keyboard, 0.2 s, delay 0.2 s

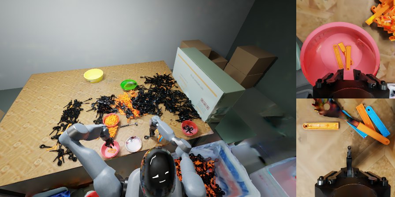R 70 1298 673, -14 99 -5, 29 0 -96, 12. L -310 1233 516, 18 98 -8, 40 0 92, 23. Camera 1310, 2 71 70, 100 -3 0

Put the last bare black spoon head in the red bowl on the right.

R> r17 x12
